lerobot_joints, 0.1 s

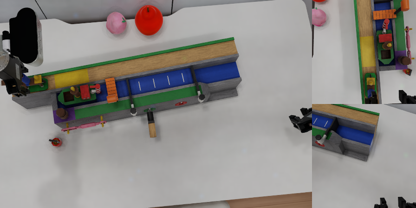R joints 6 53 -108 -120 70 61 14, 291 -315 171, 32 14 -94, 41 -91 0, 28. L joints -61 -79 93 44 125 101 261, 438 321 226, 5 1 -100, -100 -4 -5, 46. Camera 165 48 932, 25 -3 -97, -12 -99 0
{"right_j1.pos": 6.4, "right_j2.pos": 53.3, "right_j3.pos": -108.0, "right_j4.pos": -119.5, "right_j5.pos": 69.5, "right_j6.pos": 61.3, "right_j7.pos": 14.4, "right_grip.pos": 45, "left_j1.pos": -61.3, "left_j2.pos": -79.1, "left_j3.pos": 93.1, "left_j4.pos": 43.9, "left_j5.pos": 124.8, "left_j6.pos": 100.6, "left_j7.pos": 261.1, "left_grip.pos": 74}

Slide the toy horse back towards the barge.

{"right_j1.pos": 6.4, "right_j2.pos": 53.3, "right_j3.pos": -108.0, "right_j4.pos": -119.5, "right_j5.pos": 69.5, "right_j6.pos": 61.3, "right_j7.pos": 14.4, "right_grip.pos": 44, "left_j1.pos": -61.9, "left_j2.pos": -79.0, "left_j3.pos": 93.3, "left_j4.pos": 39.9, "left_j5.pos": 125.2, "left_j6.pos": 97.9, "left_j7.pos": 264.2, "left_grip.pos": 75}
